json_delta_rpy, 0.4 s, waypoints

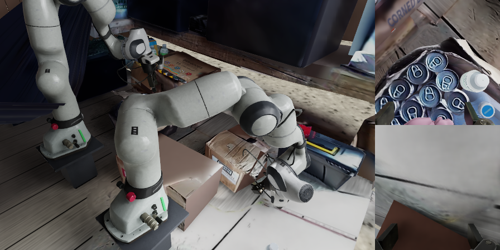R 561 -447 22, 40 67 -62, -91 20 -37, 88. L 521 272 325, 18 -10 -98, -71 -70 -5, 88. Camera -296 -744 921, 61 56 -56, 68 -74 0

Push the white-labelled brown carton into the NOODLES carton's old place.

{"right": {"position": {"x": -0.4, "y": 32.1, "z": -2.1}, "rotation": {"roll": 0.8, "pitch": 0.2, "yaw": 0.0}}, "left": {"position": {"x": 0.1, "y": 0.1, "z": 0.2}}}
